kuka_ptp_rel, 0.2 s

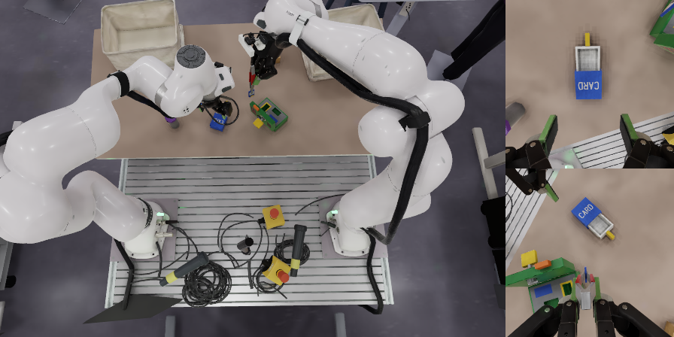R joints 13 12 16 -105 31 104 -96, 447 -33 156, -37 41 -83, 87 46 -17, 18. L joints -39 -20 -3 -142 1 127 -20, 338 113 121, 6 -3 -100, -34 -94 0, 74. Camera -141 -26 1069, 28 0 -96, -1 -100 -1

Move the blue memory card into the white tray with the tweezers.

R: PTP_REL {A1 1.16, A2 8.99, A3 0.43, A4 9.29, A5 3.90, A6 -2.06, A7 14.39}
R: GRIP(0.0)
L: GRIP(74.2)
